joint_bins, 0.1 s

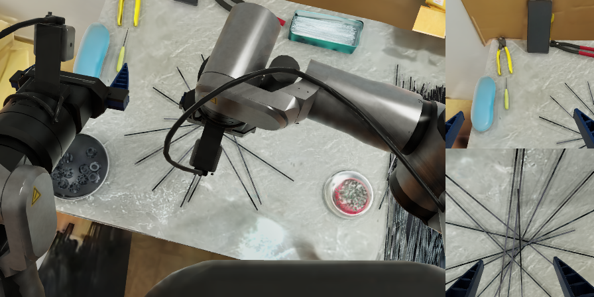R joints -72 -26 63 -81 114 -83 -7, 392 17 136, 4 10 -99, 25 96 11, 68. L joints -7 10 6 -138 -162 -80 -87, 445 210 263, 83 -14 -54, -18 -98 -1, 101. Camera 149 7 860, 26 -1 -96, 1 -100 1

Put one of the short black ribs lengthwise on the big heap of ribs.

127 133 140 140 125 142 127 68 128 128 128 128 128 128 128 255
